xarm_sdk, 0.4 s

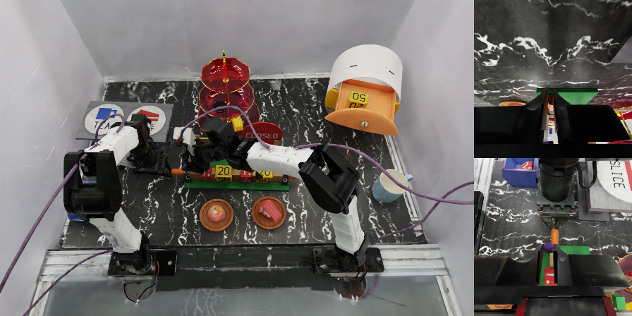R 271 181 124, 6 90 -43, 100 -5 3, 17. L 288 255 39, 0 -9 -100, 100 -4 1, 5. Camera -189 3 940, 51 1 -86, -1 -100 -2
right.set_servo_cartesian([270.8, 181.2, 124.4, 175.6, -64.7, 90.9])
right.set_gripper_position(150)
left.set_servo_cartesian([288.1, 254.6, 39.5, 179.6, 5.3, 87.9])
left.set_gripper_position(43)

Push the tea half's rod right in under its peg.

right.set_servo_cartesian([270.7, 181.1, 124.2, 175.6, -64.7, 90.9])
right.set_gripper_position(0)
left.set_servo_cartesian([289.8, 245.8, 49.0, 177.9, 6.1, 87.9])
left.set_gripper_position(37)
